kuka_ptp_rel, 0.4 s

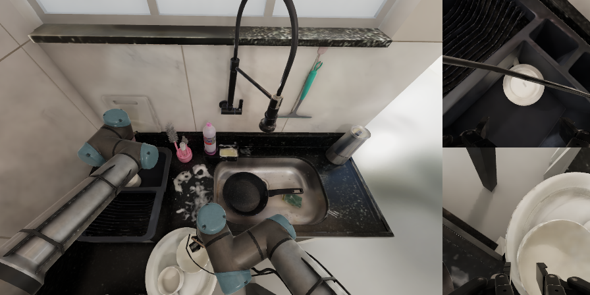R joints 117 -97 129 -120 -83 -9, 257 9 111, -9 10 -99, -57 81 13, 35. L joints 78 -75 97 -106 -79 -328, 569 371 160, -6 21 -98, 70 70 11, 87. Camera 190 -42 866, 57 -1 -82, 0 -100 1

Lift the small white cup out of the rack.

L: PTP_REL {A1 0.49, A2 0.92, A3 2.70, A4 -4.19, A5 0.50, A6 0.55}
L: GRIP(87.6)
